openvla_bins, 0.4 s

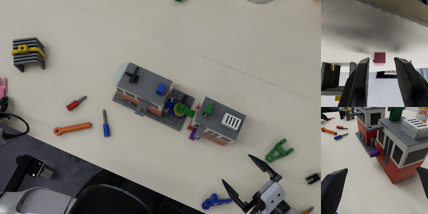R 183 149 820, -65 -66 36, 74 -65 15, 82. L -441 -21 966, -6 -50 87, -100 7 -3, 30. Camera 946, 0 -25 -97

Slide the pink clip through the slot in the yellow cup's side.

128 128 128 128 128 128 254 128 128 127 128 128 128 93
